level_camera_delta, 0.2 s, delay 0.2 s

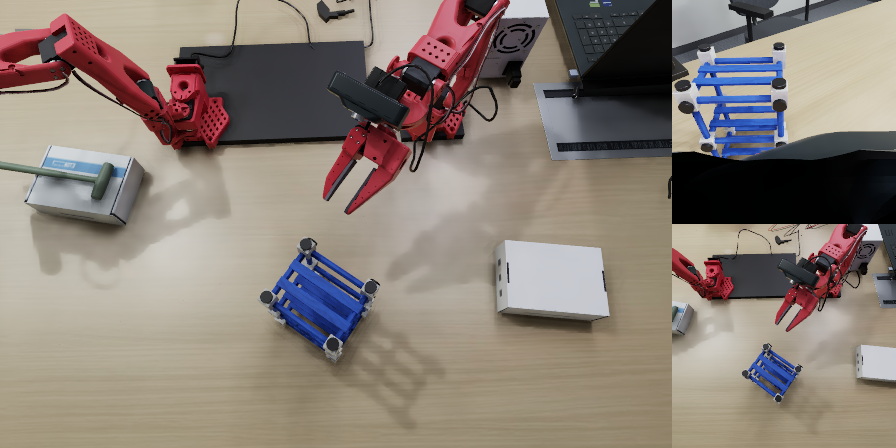R -464 509 279, -17 98 -8, 10 9 99, 30. L 4 466 208, -51 47 -72, -81 1 58, 26. Camera 616, 0 94 35, 100 0 0

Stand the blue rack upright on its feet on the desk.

R505493494499497503501 L500500500500500500501
